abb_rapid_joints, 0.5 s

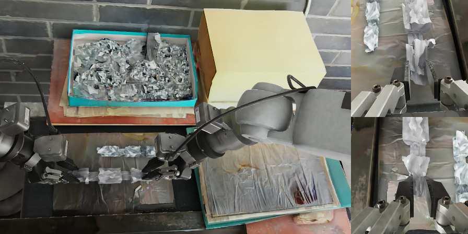R joints 15 71 -84 69 58 -13 -33, 498 108 52, 0 59 -81, 100 0 0, 16. L joints -3 -38 64 -61 -35 -11 62, 500 250 51, -1 -59 -81, -100 2 0, 19. Camera 150 205 866, 50 -18 -84, -10 -98 15
T_ROB_R: MoveAbsJ [15.2,70.7,-84.2,68.6,58.5,-13.3,-32.5], vmax, fine, tool0;
T_ROB_R: g_MoveTo 16.5;
T_ROB_L: MoveAbsJ [-3.1,-38.4,63.6,-61.0,-34.8,-10.9,62.2], vmax, fine, tool0;
T_ROB_L: g_MoveTo 19.0;

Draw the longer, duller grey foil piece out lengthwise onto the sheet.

T_ROB_R: MoveAbsJ [11.9,73.2,-85.1,63.8,57.4,-11.7,-32.0], vmax, fine, tool0;
T_ROB_R: g_MoveTo 0.0;
T_ROB_L: MoveAbsJ [-0.5,-41.3,64.3,-56.8,-33.9,-12.4,59.9], vmax, fine, tool0;
T_ROB_L: g_MoveTo 0.0;
